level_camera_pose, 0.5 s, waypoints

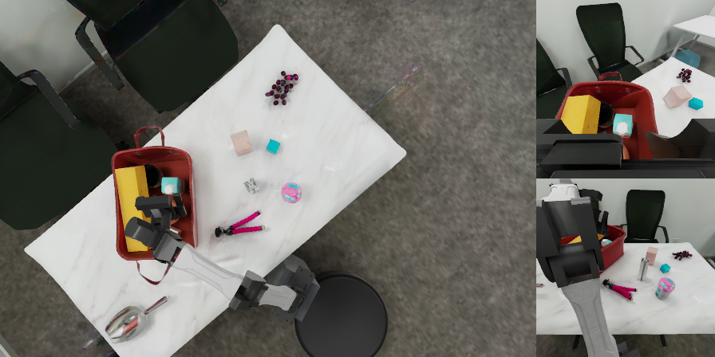R -317 1340 19, -7 56 83, 100 -1 9, 74. Camera 1545, 0 100 6, 100 0 0
R421835255493556583600499509074

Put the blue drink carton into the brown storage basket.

R421831251488556582599498516074
